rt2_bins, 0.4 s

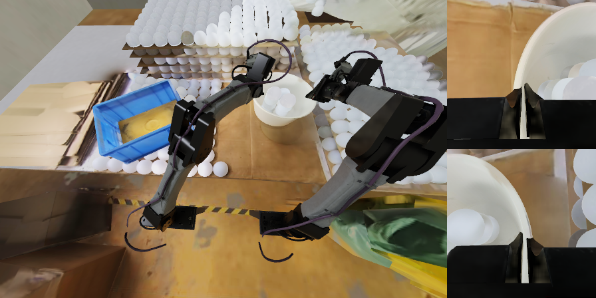R 567 -376 101, 83 14 -55, -2 -96 -27, 4. L 568 -105 112, 82 -14 -55, -2 -97 23, 4. Camera 56 6 564, 40 4 -91, 6 -100 -2

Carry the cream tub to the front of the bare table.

0 127 129 153 128 122 128 255 127 129 151 128 123 129 255
